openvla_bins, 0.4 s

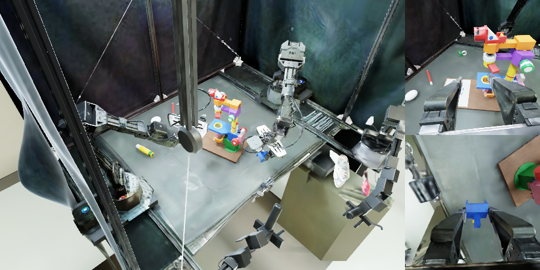R 249 85 1220, -23 63 75, -45 -75 49, 35. L -17 -83 1178, 37 -48 79, 92 26 -28, 44. Camera 1017, 0 -71 -71

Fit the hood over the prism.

132 84 102 136 90 170 0 128 128 128 128 128 128 191
